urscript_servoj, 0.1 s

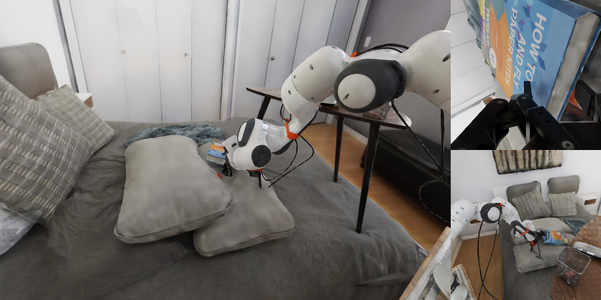R joints 14 64 -10 -77 -134 158 86, 819 60 -275, 84 -21 -50, -39 42 -82, 51. Camera 81 647 245, 70 -56 -44, -60 -80 6
servoj([0.2461, 1.1194, -0.1815, -1.3395, -2.3350, 2.7639, 1.4960])
rq_move(105)

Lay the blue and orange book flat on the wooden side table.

servoj([0.2503, 1.1391, -0.1843, -1.3155, -2.3018, 2.7683, 1.4621])
rq_move(60)
